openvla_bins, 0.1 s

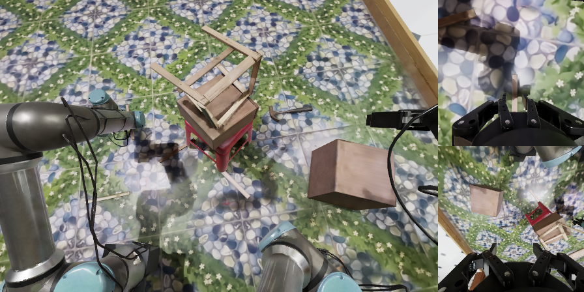R 354 -54 415, 2 -13 99, -100 -1 2, 88. L -507 -99 1137, 1 35 94, -95 30 -10, 43. Camera 1056, -1 -36 -93

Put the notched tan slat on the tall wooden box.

128 128 128 128 128 128 255 128 129 130 128 128 128 122
